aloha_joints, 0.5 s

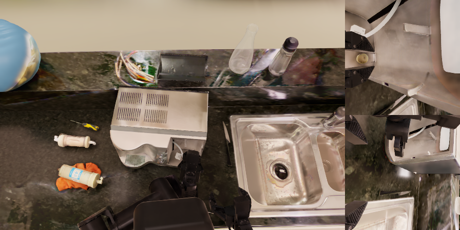R joints 58 -11 -3 -143 -8 23 2, 268 -223 131, 80 13 -58, 14 -99 -1, 103. L joints -19 8 -62 -91 48 23 59, 432 -107 67, 76 -14 -64, -17 -98 0, 28. Camera 37 -3 1291, 44 -2 -90, -2 -100 1
[-0.330, 0.132, -1.088, -1.589, 0.834, 0.407, 1.029, 0.27, 1.017, -0.197, -0.053, -2.488, -0.136, 0.400, 0.042, 1.00]

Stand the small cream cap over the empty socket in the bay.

[-0.310, 0.157, -1.091, -1.663, 0.842, 0.432, 1.067, 0.31, 1.017, -0.197, -0.053, -2.488, -0.136, 0.400, 0.042, 1.00]
